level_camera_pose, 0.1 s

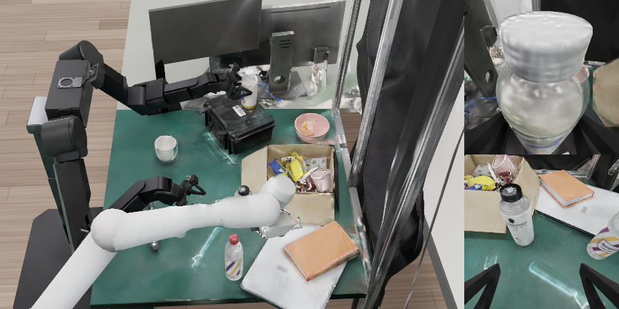R -103 1580 1283, 85 53 4, 5 0 -100, 90. L 64 1539 1865, 91 34 21, 22 1 -98, 63. Camera 1769, 0 72 69, 100 0 0
R474895571585553504505500400090 L516885716591534521522501402063

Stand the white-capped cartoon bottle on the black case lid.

L516886715592535520521500402030
